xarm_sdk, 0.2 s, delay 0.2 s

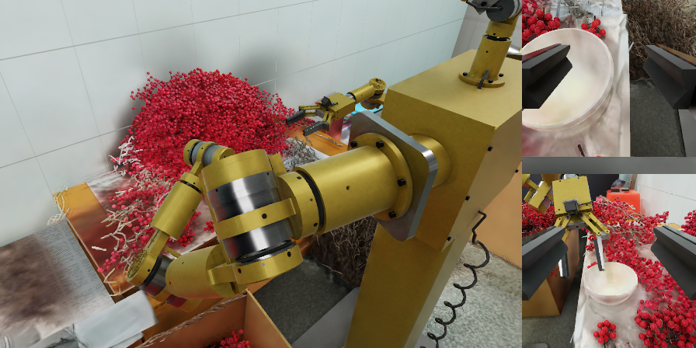R 441 -74 202, 10 99 -14, 99 -10 1, 72. L 400 56 77, 11 -75 -65, -99 -3 -14, 64. Camera -253 667 767, 61 -52 -60, -65 -76 0
right.set_servo_cartesian([440.8, -74.1, 201.9, 177.4, -82.0, 86.9])
right.set_gripper_position(677)
left.set_servo_cartesian([400.4, 56.0, 77.2, -167.9, -48.6, -97.6])
left.set_gripper_position(600)

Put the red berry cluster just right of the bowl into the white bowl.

right.set_servo_cartesian([440.9, -74.1, 201.9, 177.3, -82.0, 86.9])
right.set_gripper_position(675)
left.set_servo_cartesian([401.8, 57.2, 92.1, -167.3, -48.6, -98.0])
left.set_gripper_position(614)
